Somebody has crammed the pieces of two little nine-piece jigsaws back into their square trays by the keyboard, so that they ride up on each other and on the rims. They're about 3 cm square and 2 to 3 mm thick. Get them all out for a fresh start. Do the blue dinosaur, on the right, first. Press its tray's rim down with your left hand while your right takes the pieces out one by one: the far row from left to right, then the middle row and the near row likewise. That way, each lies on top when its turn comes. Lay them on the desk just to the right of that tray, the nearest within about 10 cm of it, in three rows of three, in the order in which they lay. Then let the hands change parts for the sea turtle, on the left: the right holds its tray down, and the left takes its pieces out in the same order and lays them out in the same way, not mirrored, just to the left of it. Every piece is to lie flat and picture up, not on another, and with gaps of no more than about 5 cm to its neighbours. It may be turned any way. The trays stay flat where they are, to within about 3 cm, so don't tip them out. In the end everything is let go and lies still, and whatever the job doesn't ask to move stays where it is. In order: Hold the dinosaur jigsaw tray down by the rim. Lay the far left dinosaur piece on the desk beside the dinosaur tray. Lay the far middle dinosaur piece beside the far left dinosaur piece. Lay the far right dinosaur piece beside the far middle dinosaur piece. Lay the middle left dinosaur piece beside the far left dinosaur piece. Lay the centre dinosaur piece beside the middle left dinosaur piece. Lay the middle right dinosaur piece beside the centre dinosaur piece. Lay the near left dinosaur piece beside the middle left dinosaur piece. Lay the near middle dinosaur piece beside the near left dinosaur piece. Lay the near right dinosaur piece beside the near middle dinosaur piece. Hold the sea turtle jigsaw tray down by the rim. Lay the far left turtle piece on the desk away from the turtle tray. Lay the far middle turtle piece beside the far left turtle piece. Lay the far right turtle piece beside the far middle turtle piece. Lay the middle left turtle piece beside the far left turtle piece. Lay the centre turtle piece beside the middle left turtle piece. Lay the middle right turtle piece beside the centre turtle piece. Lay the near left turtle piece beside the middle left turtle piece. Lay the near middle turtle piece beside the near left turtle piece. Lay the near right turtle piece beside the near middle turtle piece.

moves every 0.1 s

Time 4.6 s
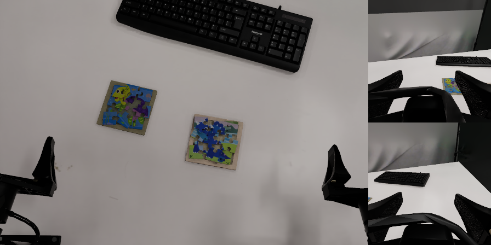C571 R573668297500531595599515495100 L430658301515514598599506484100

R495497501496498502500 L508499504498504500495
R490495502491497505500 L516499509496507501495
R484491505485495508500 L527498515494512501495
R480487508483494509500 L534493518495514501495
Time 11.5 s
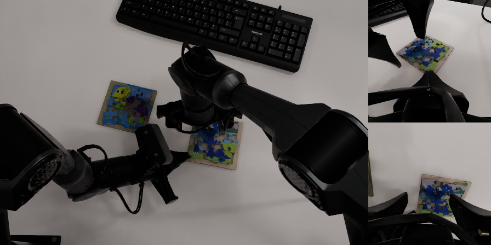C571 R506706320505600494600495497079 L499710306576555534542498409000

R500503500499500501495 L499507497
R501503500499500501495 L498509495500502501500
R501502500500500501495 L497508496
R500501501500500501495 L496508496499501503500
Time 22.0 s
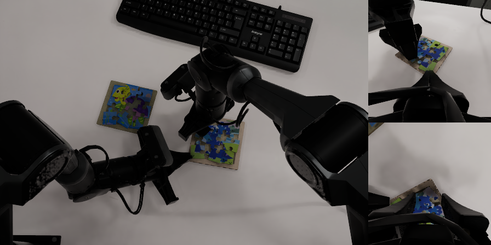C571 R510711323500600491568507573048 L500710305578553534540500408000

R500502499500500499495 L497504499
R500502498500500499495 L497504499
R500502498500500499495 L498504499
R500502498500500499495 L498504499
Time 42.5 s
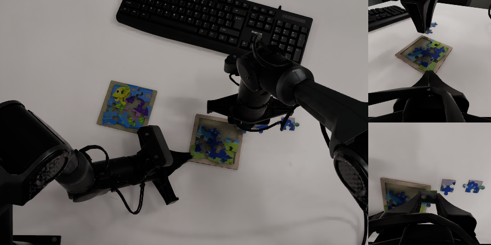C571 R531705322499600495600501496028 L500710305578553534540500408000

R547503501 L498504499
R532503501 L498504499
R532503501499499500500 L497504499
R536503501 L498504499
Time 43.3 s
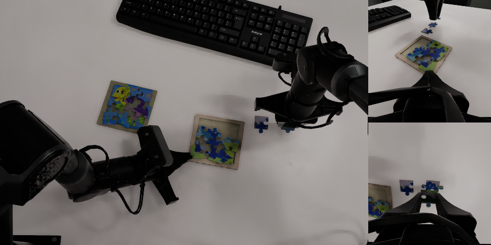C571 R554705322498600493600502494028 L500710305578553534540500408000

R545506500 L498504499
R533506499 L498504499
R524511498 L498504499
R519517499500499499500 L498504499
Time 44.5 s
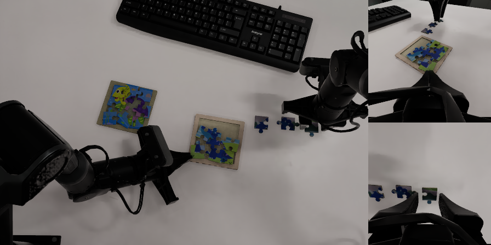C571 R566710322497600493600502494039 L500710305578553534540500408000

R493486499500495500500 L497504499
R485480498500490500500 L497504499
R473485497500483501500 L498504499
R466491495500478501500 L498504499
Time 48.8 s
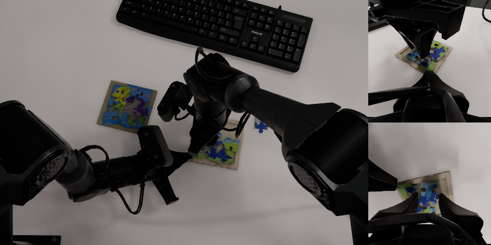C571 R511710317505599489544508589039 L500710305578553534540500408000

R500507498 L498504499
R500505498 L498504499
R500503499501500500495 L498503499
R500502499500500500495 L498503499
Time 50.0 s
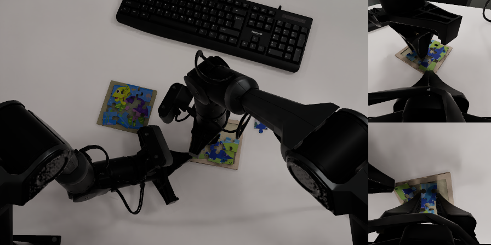C571 R511711317505599490543507590028 L500710305578553534540500408000

R499494499500500500509 L498504499
R498488501 L498503499
R497484501 L498503499
R497480502 L498504499
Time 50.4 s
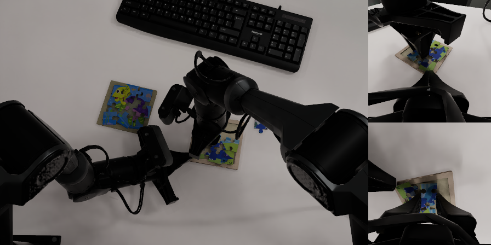C571 R512711316506599489543508590028 L500710305578553534540500408000

R497481504 L498504499
R495483507502501502500 L498503499
R494485508503501503500 L498503499
R494487508503501503500 L498504499
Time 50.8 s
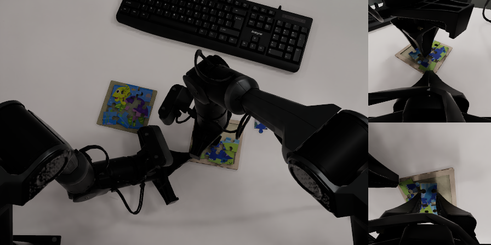C571 R512709316507599488543508590028 L500710305578553534540500408000

R494487508503500503500 L498504499
R494487508503500503500 L498504499
R495489506502500502500 L498503499
R497493504 L498503499
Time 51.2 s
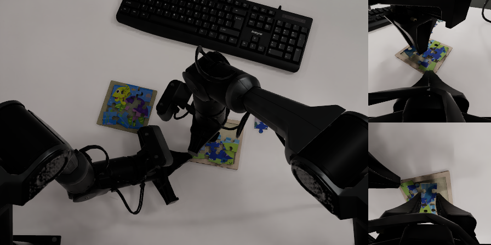C571 R511706317504599490543507590028 L500710305578553534540500408000

R499497501 L498504499
L498504499
L498503499
L498504499
L498504499
R513500498501497501500 L498503499
R527500496502493501500 L498504499
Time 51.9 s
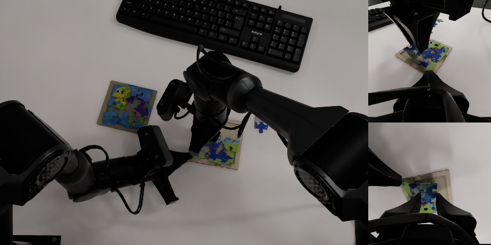C571 R512705316504599490541507591028 L500710305578553534540500408000

R539502495504489501500 L498504499
R544504496504487501500 L498503499
R546504497505486501500 L498503499
R533503499504490501500 L498504499
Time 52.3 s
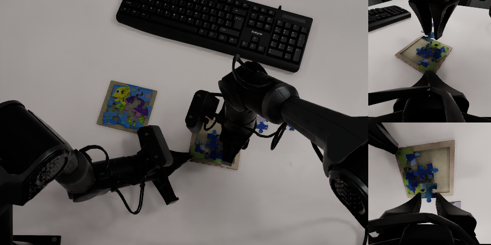C571 R525705313503600493531506595028 L500710305578553534540500408000

R533504499504490501500 L498504499
R536506498504488501500 L498504499
R544507497505486501500 L498503499
R532506498504489500500 L498504499
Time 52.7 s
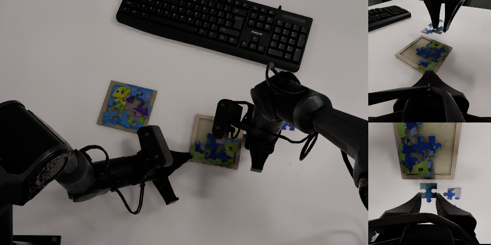C571 R536705311501600496520503598028 L500710305578553534540500408000

R523511499503492500500 L498504499
R518517500502494500500 L498504499
R516520500501496500500 L498504499
R514519499500498499500 L498504499
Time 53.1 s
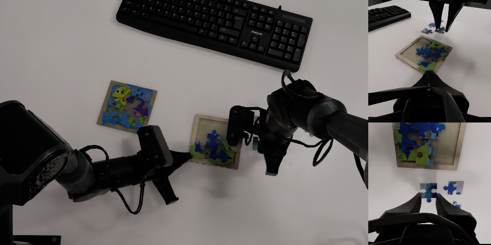C571 R541708311500600499515501599028 L500710305578553534540500408000

R510516499 L498504499
R508513498 L498504499
R504507498500498499514 L498503499
R501502499500497499508 L498504499
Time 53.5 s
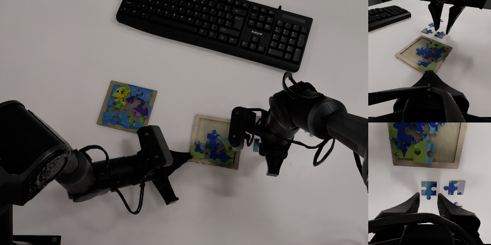C571 R541710311500600499516501599036 L500710305578553534540500408000

R501498499500497499500 L498504499
R502493499 L498504499
R492485500499502498515 L498504499
R482479500498507498515 L498503499
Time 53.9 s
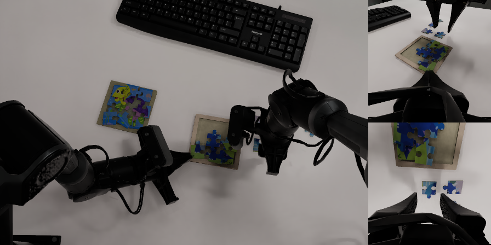C571 R540707312500600499516501599047 L500710305578553534540500408000

R470484501497513497508 L498504499
R463492500496516497500 L498504499
R471499499496514497500 L498503499
R472505497495514497500 L498503499
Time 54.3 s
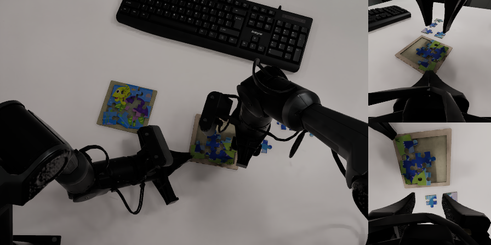C571 R528702313502600497531503595051 L500710305578553534540500408000

R472506497494514497500 L498504499
R472506498495514497500 L498504499
R481505497496510498500 L498504499
R485506497496508498500 L498504499
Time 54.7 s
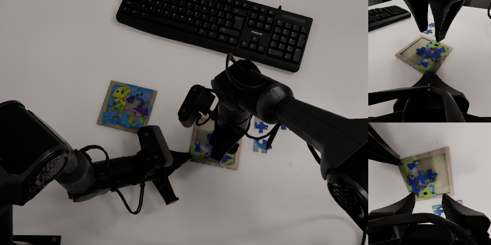C571 R520703313502600493543506590051 L500710305578553534540500408000

R486506498496507498500 L498504499
R487506498497507498500 L498503499
R488506498497507498500 L498503499
R490506498497506498500 L498504499
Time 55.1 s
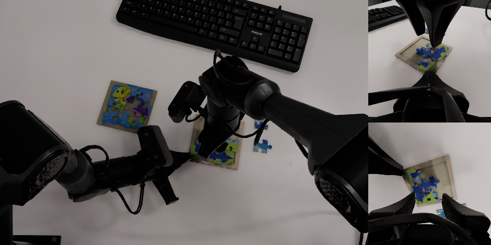C571 R515703313502600490550507586051 L500710305578553534540500408000

R494506498498504499500 L498504499
R498508498499501498500 L498503499
R501511498499499498500 L498503499
R502513499500498497500 L498504499
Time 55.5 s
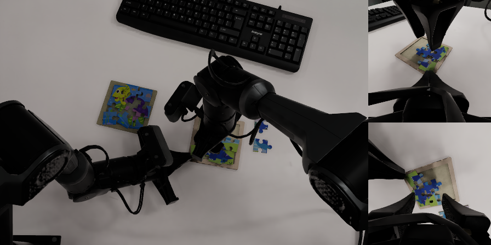C571 R514703313503599489551508585051 L500710305578553534540500408000

R502514500501497497500 L498504499
R502512501501498498500 L498503499
R503510501 L498503499
R504509501 L498504499
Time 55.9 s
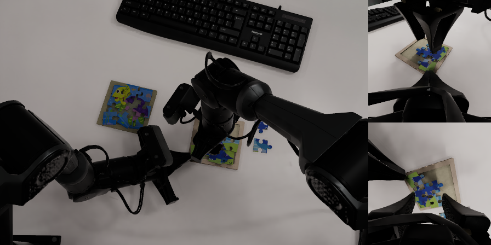C571 R514704313503599489551507586051 L500710305578553534540500408000

R504509500 L498504499
R505509500 L498503499
R504507500 L498503499
R503504500 L498504499
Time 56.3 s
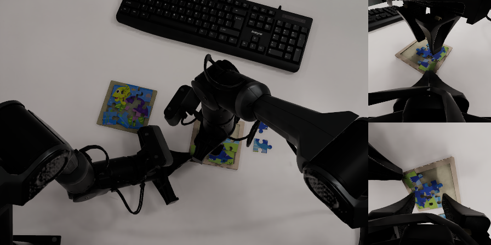C571 R515706313505599489550507586051 L500710305578553534540500408000

R501502500 L498504499
L498504499
L498504499
L498503499
L498504499
L498504499
R501506500499498499500 L498503499
R501512500499497499500 L498503499
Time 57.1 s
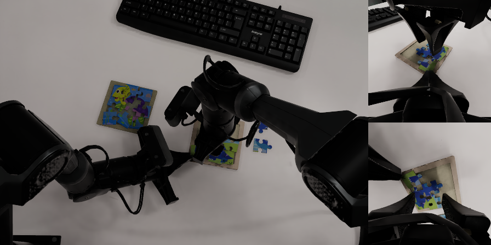C571 R515708313506599489550507586051 L500710305578553534540500408000

R501513500500497500500 L498504499
R500511500 L498504499
R500507500 L498503499
R500504499 L498504499
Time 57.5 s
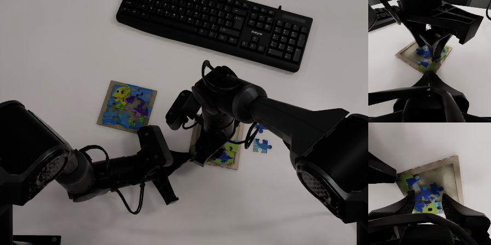C571 R515711312506599489549507587051 L500710305578553534540500408000

R500502499500498500495 L498504499
R500501499500498500495 L498503499
R500501499500498500495 L498503499
R501501500500499500495 L498504499
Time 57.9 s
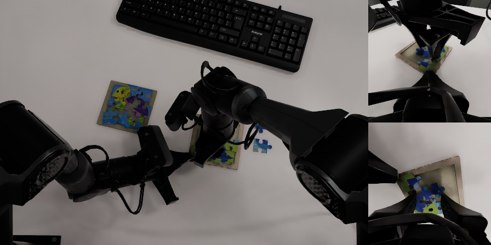C571 R515711312506599489548507587045 L500710305578553534540500408000

R501501500500499500495 L498504499
R500501500500499500495 L498503499
R501501500500500500495 L498503499
R501501501500500500495 L498504499
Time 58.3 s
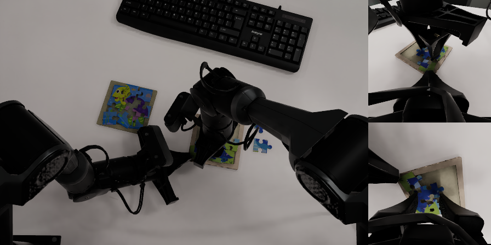C571 R515711312506599489547507588041 L500710305578553534540500408000

R501501501500500500495 L498504499
R501501501500500500495 L498503499
R499495502500501500509 L498504499
R498489504501502500500 L498504499
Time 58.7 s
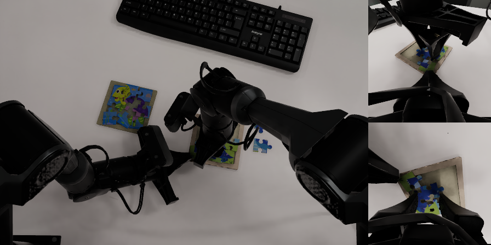C571 R515711312506599489547507588040 L500710305578553534540500408000

R498484503 L498503499
R498479503 L498504499
R498481504 L498504499
R497483504 L498504499
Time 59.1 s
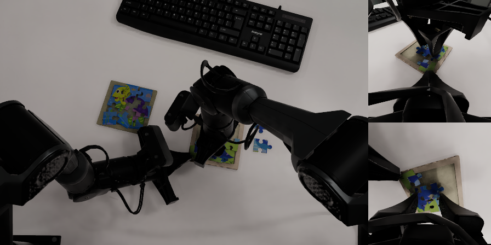C571 R515709312507599489547506588040 L500710305578553534540500408000

R496486504 L498504499
R496487503 L498503499
R496488503 L498504499
R496488504 L498504499
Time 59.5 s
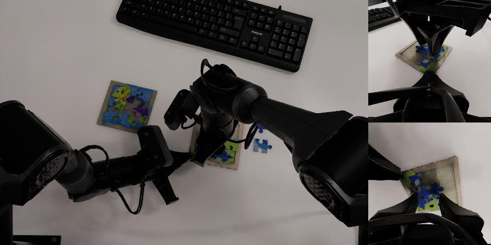C571 R515708312506599490548506588040 L500710305578553534540500408000

R497490503 L498503499
R498494501 L498503499
R499497500 L498504499
L498504499
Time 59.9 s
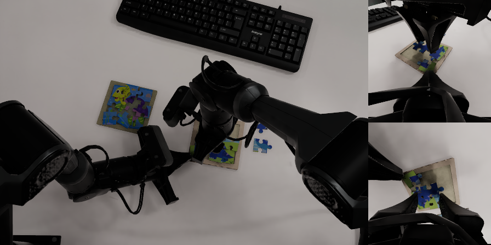C571 R514706313506599490548506587040 L500710305578553534540500408000

L498503499
L498503499
L498504499
R513500499500499501500 L498504499
R526501498501498501500 L498503499
R538502497502497501500 L498504499
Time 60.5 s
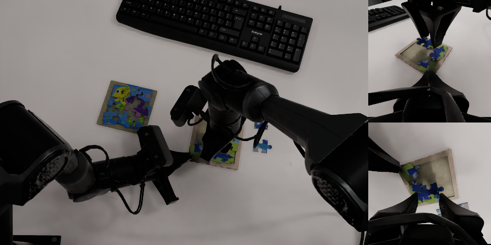C571 R519705312506599490549506587040 L500710305578553534540500408000

R542504496503495501500 L498504499
R541503497504494502500 L498504499
R542503497504494502500 L498503499
R543503497504494502500 L498503499
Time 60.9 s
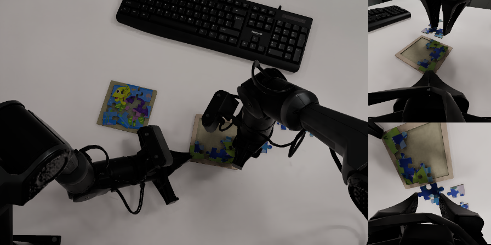C571 R533705311504600494546504589040 L500710305578553534540500408000

R542503497504494501500 L498504499
R542505497503493501500 L498504499
R542507497503493501500 L498503499
R541508497503493501500 L498503499
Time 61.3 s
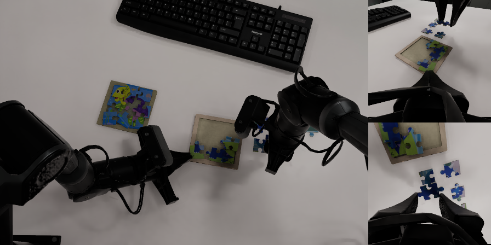C571 R547705310502600497542502591040 L500710305578553534540500408000

R532513497503494501500 L498504499
R522518497503495501500 L498504499
R514519497501496500500 L498503499
R510518496 L498504499
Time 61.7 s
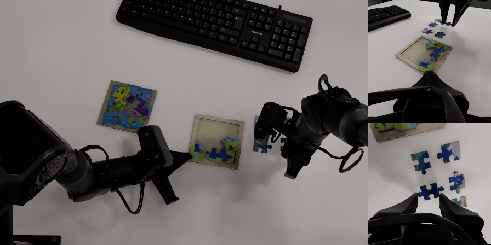C571 R554709309501600500539500592040 L500710305578553534540500408000

R506515496 L498504499
R504512495 L498503499
R500506496499498500514 L498503499
R498502497499499500507 L498504499
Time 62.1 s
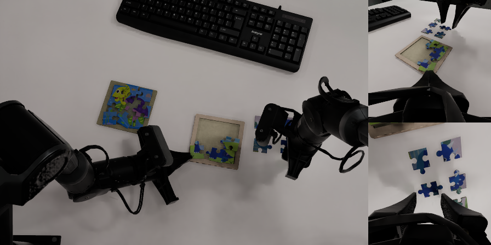C571 R555710309501600501538499592048 L500710305578553534540500408000

R499498497 L498504499
R499493497 L498503499
R489485499499498500495 L498504499
R480480500498498500495 L498504499
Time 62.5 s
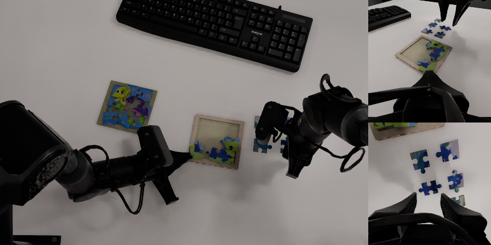C571 R554707310501600500537499593045 L500710305578553534540500408000

R468485500497497501495 L498503499
R460492499496497502495 L498504499
R463498498496498502495 L498504499
R462503497495498501500 L498503499
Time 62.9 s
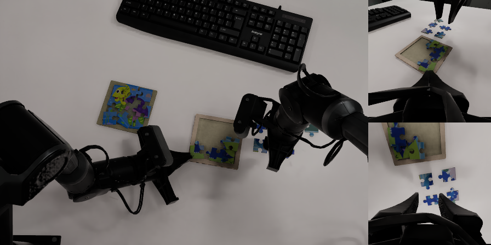C571 R542703312499600499534501594038 L500710305578553534540500408000

R463505496494499501500 L498503499
R465505496494499501500 L498504499
R476505496495499501500 L498504499
R480505496496499500500 L498504499
